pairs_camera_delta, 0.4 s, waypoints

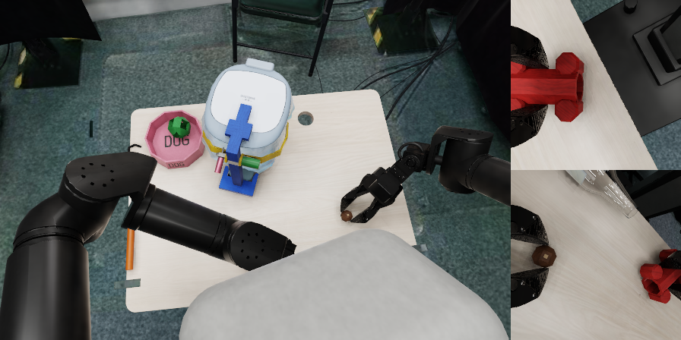R 260 124 898, -43 61 66, -65 -72 24, 31. L 41 249 852, 0 31 95, -92 -37 12, 46. Camera 914, 0 -31 -95

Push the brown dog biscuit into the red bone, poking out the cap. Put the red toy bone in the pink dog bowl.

R: position x=-10 y=-13 z=-38 rotation rx=+0.1 ry=-0.1 rz=+0.5 grip=-31 | L: position x=-10 y=-8 z=-24 rotation rx=+5.6 ry=+4.9 rz=+1.5 grip=-46
